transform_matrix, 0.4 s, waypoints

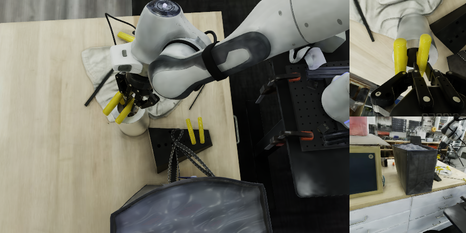R 688 -5 184, 34 28 -90, -71 70 -5, 19. Camera 600 324 1131, -3 -28 -96, -99 11 0
matrix: -0.615 -0.714 0.336 0.688 -0.659 0.699 0.278 -0.005 -0.433 -0.051 -0.900 0.184; gripper: 0.019

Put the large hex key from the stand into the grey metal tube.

matrix: -0.615 -0.713 0.338 0.685 -0.657 0.700 0.280 -0.004 -0.436 -0.050 -0.898 0.187; gripper: 0.000
